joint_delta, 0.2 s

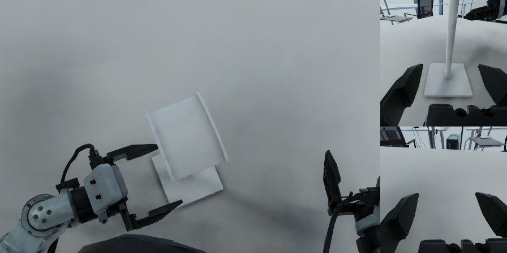R joints -10 1 -28 -28 -7 34 51, 305 -193 91, 91 31 -27, 31 -95 -5, 82. L joints 13 36 -8 -24 -22 -3 -35, 208 68 68, 59 -79 -17, -80 -60 0, 82. Camera 116 4 691, 27 8 -96, 27 -96 0

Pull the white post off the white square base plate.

R510505509506495463498460 L488497491500503510508460
